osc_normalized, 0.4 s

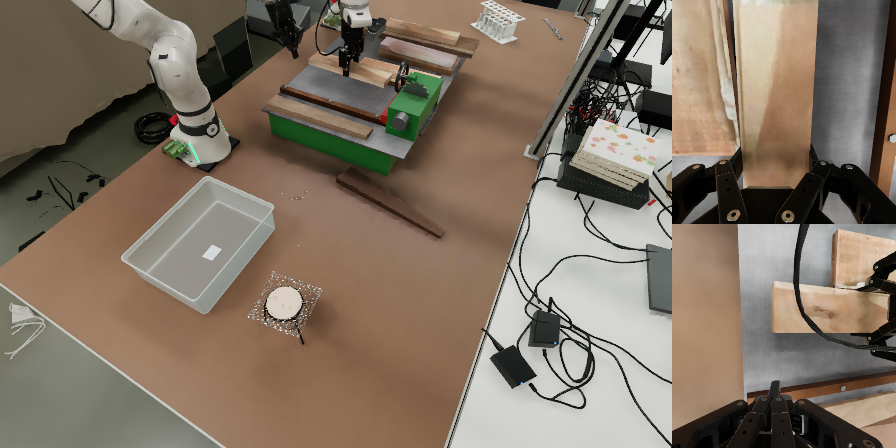R 144 -171 219, 30 0 -95, 95 2 30, 0. L 307 -75 157, -1 -4 -100, 1 -100 4, 71. Camera 862 -1145 868, -30 52 -80, 87 49 -1

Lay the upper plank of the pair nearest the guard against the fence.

[-0.071, -0.015, -0.274, 0.002, -0.003, -0.007, 0.99, 0.006, -0.261, -0.136, 0.004, 0.002, -0.004, 0.28]
